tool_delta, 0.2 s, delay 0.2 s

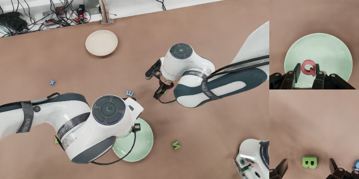R 149 732 293, 0 100 0, 65 0 76, 84. L -44 648 74, 2 100 2, 100 -2 8, 31. Camera 747, 0 92 38, 100 0 0

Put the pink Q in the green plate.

R500500500500500500501 L482559541502498500469
